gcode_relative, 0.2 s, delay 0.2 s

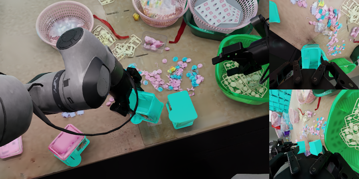R 417 -387 180, 20 69 -70, -26 -65 -72, 88. L 392 -101 146, -16 -39 -91, 78 -61 13, 72. Camera 67 -2 955, 41 -12 -90, -27 -96 0

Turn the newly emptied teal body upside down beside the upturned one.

T1 G91 G1 X-3.4 Y24.7 Z4.6 A5.6 B0.7 C-2.0 S88.1
T2 G91 G1 X5.3 Y3.9 Z6.8 A-7.0 B-0.2 C-3.1 S32.1
